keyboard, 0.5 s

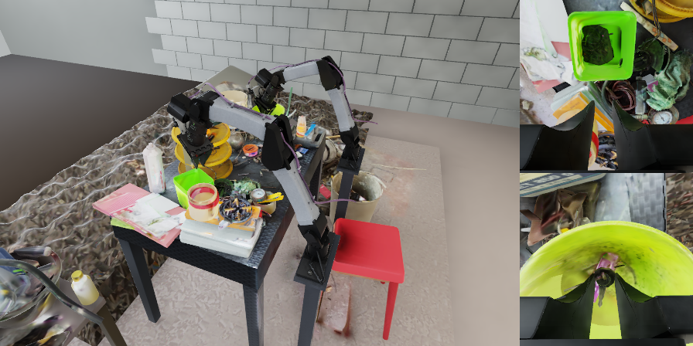R 19 710 1482, -40 87 27, 55 -1 84, 25. L -216 590 880, -29 89 34, 76 0 65, 22. Camera 807, -1 58 81, 100 1 0

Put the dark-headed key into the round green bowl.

R> f1 x25 L> x1
